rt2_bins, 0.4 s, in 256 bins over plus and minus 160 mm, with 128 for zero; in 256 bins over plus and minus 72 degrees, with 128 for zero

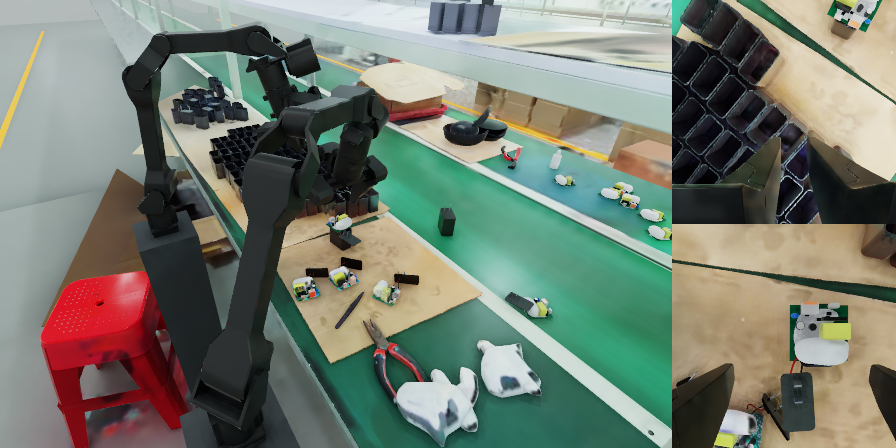R 341 -12 134, -4 30 -95, 99 14 1, 71. L 329 153 212, 26 -13 -96, -81 -57 -14, 14. Camera -23 -642 568, 41 72 -56, 87 -50 -1

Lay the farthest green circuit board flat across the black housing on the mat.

0 122 123 139 128 128 128 46 128 128 128 128 128 128 210
